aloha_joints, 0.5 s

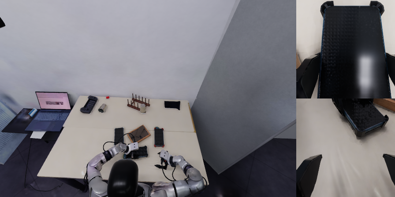R joints -49 -91 80 -6 61 -21 41, 233 -162 80, 25 78 -58, 95 -32 -2, 82. L joints -65 40 -66 11 -39 30 -37, 306 -13 27, 9 -68 -73, -99 -13 0, 79. Camera -101 -68 1036, 70 -3 -71, -2 -100 2
[-1.136, 0.704, -1.155, 0.197, -0.688, 0.521, -0.641, 0.96, -0.848, -1.585, 1.401, -0.103, 1.073, -0.366, 0.707, 0.99]

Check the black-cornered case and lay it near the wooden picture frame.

[-1.102, 0.664, -1.169, 0.272, -0.658, 0.441, -0.653, 0.78, -0.848, -1.585, 1.401, -0.103, 1.073, -0.366, 0.707, 1.00]
